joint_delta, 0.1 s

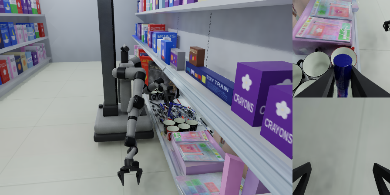R joints 2 49 64 -7 16 0 -12, 17 -779 -47, 3 -76 -65, -95 -21 21, 89. L joints -9 -6 -61 -117 -9 59 -33, 352 -309 231, 5 -88 -48, -100 -6 1, 22. Torso joints 11. Base. Camera -27 -1802 850, 12 93 -34, 99 -13 0

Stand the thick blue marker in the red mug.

L503490494509498502506478 B500500500
